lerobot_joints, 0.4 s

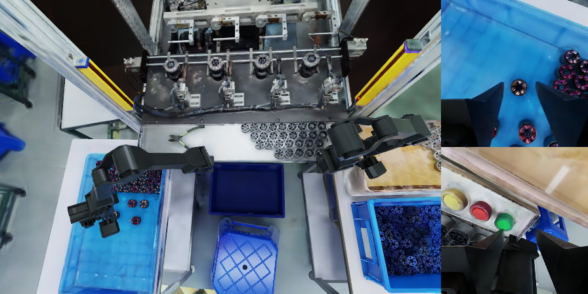R joints -74 69 30 -70 -3 -12, 29 -291 159, -4 33 -94, -89 -44 -12, 43. L joints 116 120 62 -2 0 0, -198 626 91, -22 45 -87, 90 43 0, 45. Camera -187 64 1022, 28 11 -95, 3 -99 -11
{"right_j1.pos": -74.1, "right_j2.pos": 69.5, "right_j3.pos": 30.1, "right_j4.pos": -69.9, "right_j5.pos": -3.0, "right_j6.pos": -11.8, "right_grip.pos": 50, "left_j1.pos": 116.3, "left_j2.pos": 120.1, "left_j3.pos": 61.6, "left_j4.pos": -1.9, "left_j5.pos": 0.1, "left_j6.pos": 0.5, "left_grip.pos": 52}

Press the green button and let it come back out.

{"right_j1.pos": -74.0, "right_j2.pos": 70.2, "right_j3.pos": 29.0, "right_j4.pos": -67.9, "right_j5.pos": -2.9, "right_j6.pos": -12.0, "right_grip.pos": 51, "left_j1.pos": 116.3, "left_j2.pos": 120.1, "left_j3.pos": 61.6, "left_j4.pos": -1.9, "left_j5.pos": 0.1, "left_j6.pos": 0.5, "left_grip.pos": 52}
